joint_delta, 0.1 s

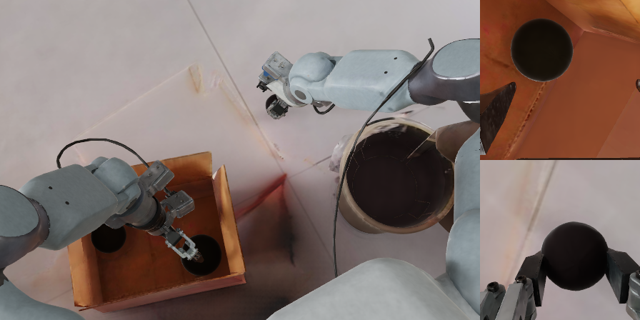R joints 0 53 -82 65 94 -31 8, 519 -252 60, 22 9 -97, 42 -91 1, 47. L joints -32 -74 124 -87 -93 24 33, 298 93 174, -41 -22 -88, -84 -27 46, 101. Camera 121 63 1446, 22 -12 -97, -47 -88 0

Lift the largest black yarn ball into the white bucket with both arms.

R523466501564515475533457 L515498497513503497496500
